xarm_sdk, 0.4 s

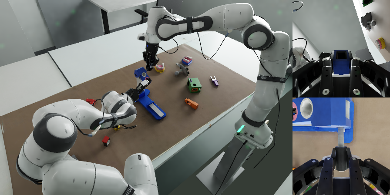R 555 -39 214, -7 20 -98, 100 1 -6, 22. L 469 31 195, 20 -97 11, 44 -1 -90, 32. Camera -175 522 868, 57 -42 -70, -59 -81 0
right.set_servo_cartesian([555.3, -38.9, 214.1, -176.2, -11.3, 90.0])
right.set_gripper_position(214)
left.set_servo_cartesian([469.3, 30.8, 194.8, -82.8, 25.4, -165.1])
left.set_gripper_position(312)

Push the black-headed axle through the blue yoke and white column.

right.set_servo_cartesian([555.1, -16.6, 213.7, -176.2, -12.1, 90.5])
right.set_gripper_position(3)
left.set_servo_cartesian([471.0, 33.3, 194.7, -82.6, 25.5, -165.1])
left.set_gripper_position(0)
